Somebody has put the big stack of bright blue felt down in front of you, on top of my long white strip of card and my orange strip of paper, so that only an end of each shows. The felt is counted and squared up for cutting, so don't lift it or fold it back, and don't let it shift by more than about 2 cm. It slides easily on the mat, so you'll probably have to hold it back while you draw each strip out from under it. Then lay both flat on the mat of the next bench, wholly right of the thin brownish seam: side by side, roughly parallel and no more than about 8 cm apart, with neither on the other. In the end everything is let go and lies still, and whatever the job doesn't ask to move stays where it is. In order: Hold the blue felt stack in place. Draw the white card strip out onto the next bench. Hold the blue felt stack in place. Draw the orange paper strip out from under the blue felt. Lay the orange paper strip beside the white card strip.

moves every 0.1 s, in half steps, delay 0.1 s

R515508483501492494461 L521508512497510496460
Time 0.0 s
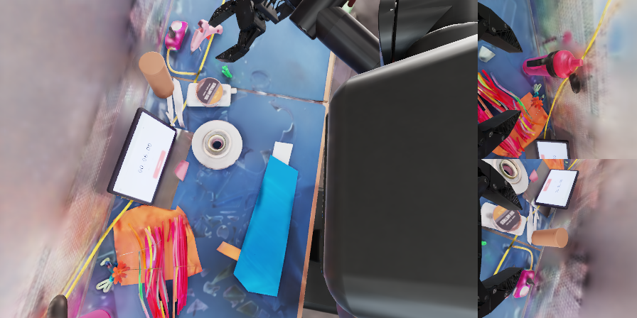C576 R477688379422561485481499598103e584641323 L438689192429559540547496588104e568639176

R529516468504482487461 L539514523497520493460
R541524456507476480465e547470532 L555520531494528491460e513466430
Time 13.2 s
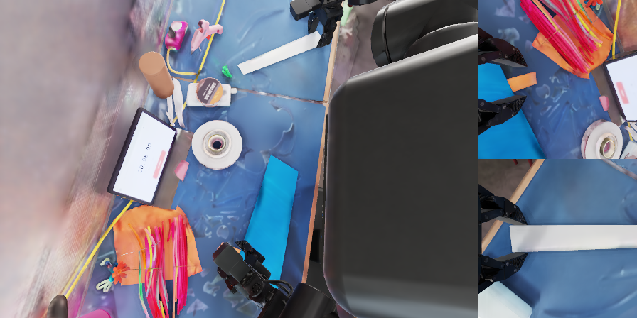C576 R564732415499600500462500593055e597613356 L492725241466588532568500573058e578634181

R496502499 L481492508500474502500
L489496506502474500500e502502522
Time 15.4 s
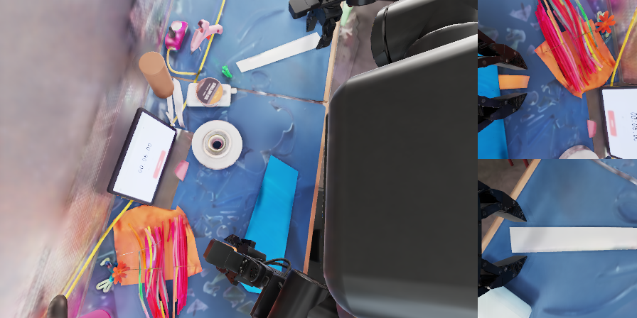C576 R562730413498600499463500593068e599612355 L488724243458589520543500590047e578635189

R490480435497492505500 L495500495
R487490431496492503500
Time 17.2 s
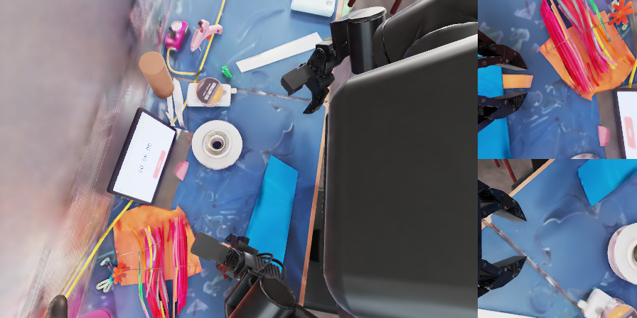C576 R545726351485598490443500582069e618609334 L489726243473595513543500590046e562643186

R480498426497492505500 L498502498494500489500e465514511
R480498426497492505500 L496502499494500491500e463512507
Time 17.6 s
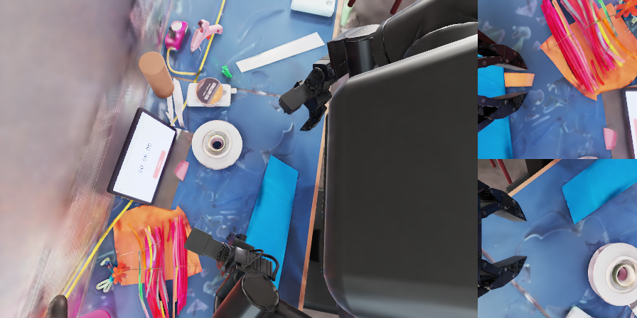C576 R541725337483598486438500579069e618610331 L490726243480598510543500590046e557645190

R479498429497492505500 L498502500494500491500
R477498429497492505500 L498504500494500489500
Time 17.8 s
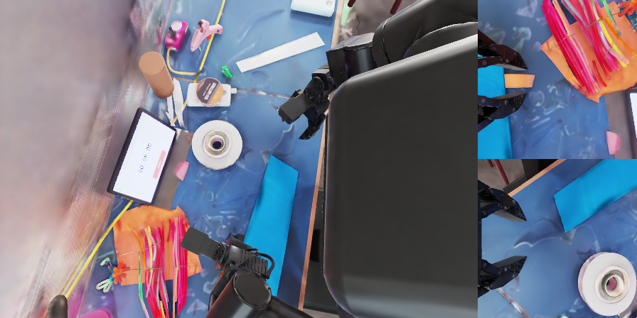C576 R539725330481597485436500577069e618611330 L490727243484598508543500590046e555646193

R478498427496492503500 L498502500496500489500e458510502
R479498429496492503500 L498502498496500489500e448510485
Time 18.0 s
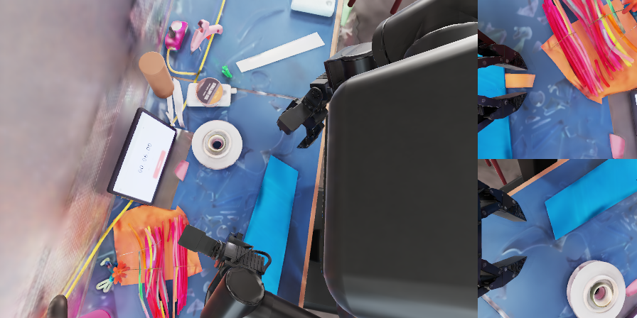C576 R537725323481597483434500575069e618612328 L490727244488599507543499591046e553647195

R476498425495492505500 L489508484492500491500
R476498427495494505500 L492508491494500491500
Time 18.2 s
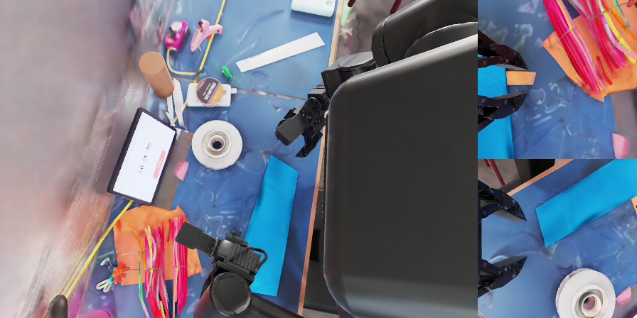C576 R535725316480596481432500573069e617614327 L490727244491600505542499591046e548647194

R477498429497494505500 L495506495494500491500
R475498429497492505500 L495506495495500493500
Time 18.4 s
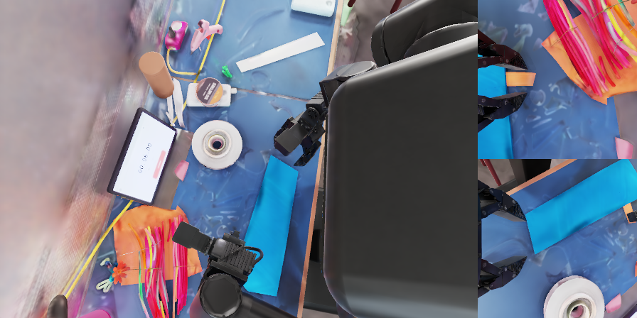C576 R533725309479596479430500572069e617616326 L490728243495600503542499591046e545648195

R476496427495492505500 L495506495
R476496427495492505500 L497506496e475502474
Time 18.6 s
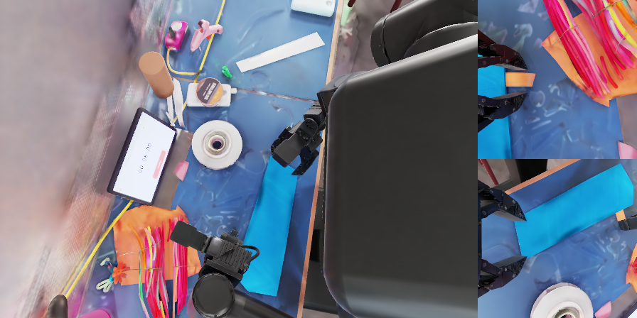C576 R531725302479595478428500570069e616618324 L490729243497600502542500591046e543648195

R476498427495492505500 L497506496e475502466
R477498429497492505500 L498508488
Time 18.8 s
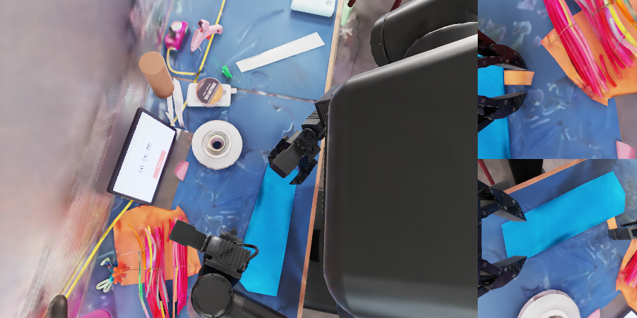C576 R529725295478594475426500567069e614620323 L490730244497600503541499591046e541648193

R479500433496494503500 L498504490
R486498456 L501502494
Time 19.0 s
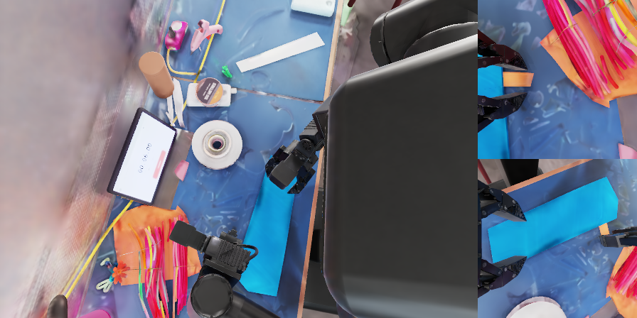C576 R527725288477594474424500566069e613622321 L490730244497600502541499591046e540648191

R487502464498496502500 L499502494e474498468
R487506466 L499504494e468498461
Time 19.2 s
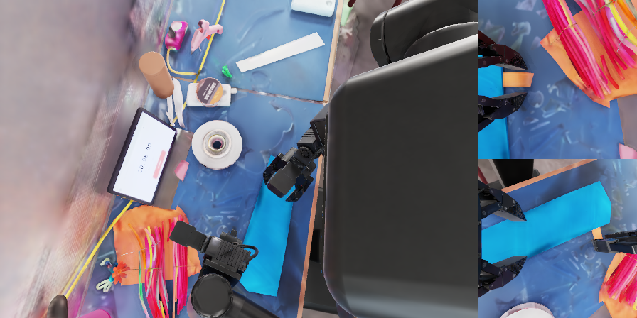C576 R526725284477593473424500565069e612624319 L490730244497600503541499591046e539648190

R490506467498496502500 L497506484
R492510477e487512505 L498502490
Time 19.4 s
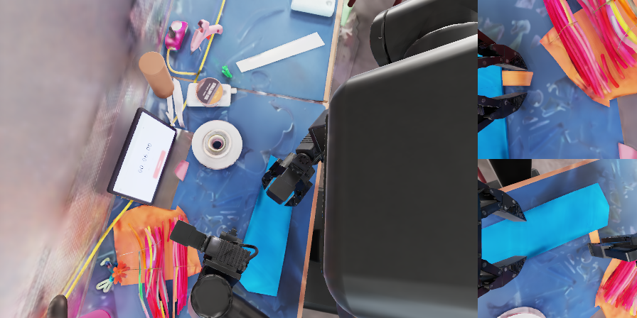C576 R525725280477593472423500564069e611625318 L490731244497600502541499591046e537648187

R493514483 L501502494e475496476
R493514485 L501502494e470496469
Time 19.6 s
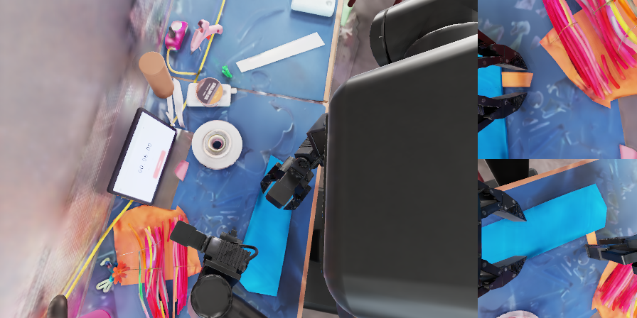C576 R524727278477593471422500563069e610626318 L490731244497600503541499591046e536648186

R494512489 L497504486
R497512493 L498502490
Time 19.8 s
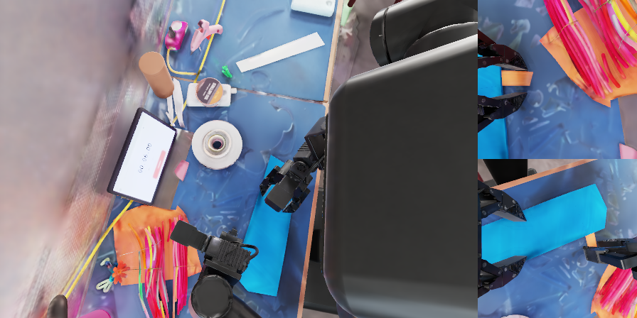C576 R524728276477593471422500563069e608627317 L490732244497600502541499591046e534648183

R497512494 L501502494e476494478
R497508496e490506512 L500502492e471494475
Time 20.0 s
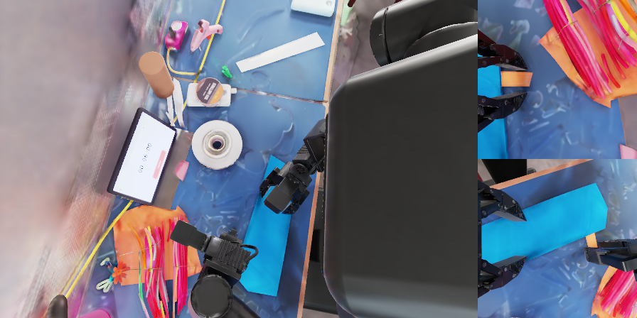C576 R524729276477593471422500563069e608628317 L490732244497600503541499591046e533647182

R495508497e488508514 L497502484
R495510497 L498502488
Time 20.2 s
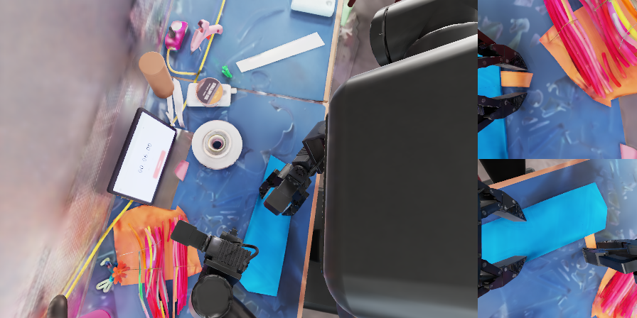C576 R523730275477593471423500563069e607628318 L490732244497600502542499591046e531647180

R497510496 L501502494
R500504498 L501502496e484496489
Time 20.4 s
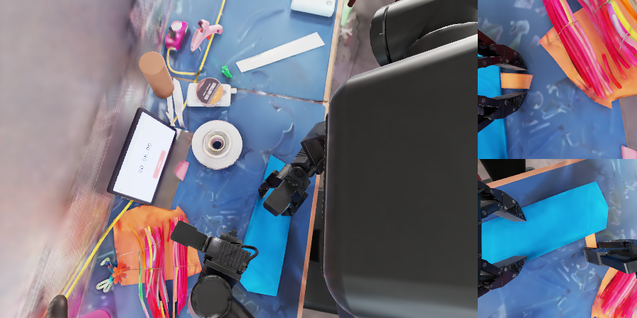C576 R523731274476593471422500563069e606629318 L490732243497600502542500591046e531647180

Le484496491
L497502493
